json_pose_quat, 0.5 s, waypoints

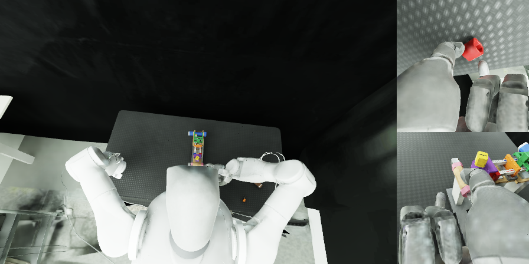R 333 -48 137, 18 97 -17, 60 2 80, 40, tips -46 -72 199, -41 -118 197, -21 -77 97, -3 -80 91, 17 -87 79. L 288 554 32, 1 0 -100, -43 90 -1, 34, tips -46 79 196, -43 120 196, -20 80 100, 0 82 92, 19 85 84. Camera 52 -12 1242, 43 2 -90, 10 -99 2
{"right": {"position": [0.333, -0.048, 0.137], "rotation": [0.141, -0.302, -0.702, -0.630], "gripper": 0.040, "thumb": [-0.046, -0.072, 0.199], "index": [-0.041, -0.118, 0.197], "middle": [-0.021, -0.077, 0.097], "ring": [-0.003, -0.080, 0.091], "little": [0.017, -0.087, 0.079]}, "left": {"position": [0.288, 0.554, 0.032], "rotation": [0.003, -0.222, 0.975, -0.002], "gripper": 0.034, "thumb": [-0.046, 0.079, 0.196], "index": [-0.043, 0.120, 0.196], "middle": [-0.020, 0.080, 0.100], "ring": [0.000, 0.082, 0.092], "little": [0.019, 0.085, 0.084]}}

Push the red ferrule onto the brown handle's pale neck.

{"right": {"rotation": [0.141, -0.301, -0.701, -0.630], "gripper": 0.042, "thumb": [-0.045, -0.072, 0.198]}, "left": {"position": [0.287, 0.554, 0.014], "rotation": [0.002, -0.220, 0.975, -0.002], "gripper": 0.036, "thumb": [-0.045, 0.080, 0.195], "index": [-0.043, 0.119, 0.195]}}
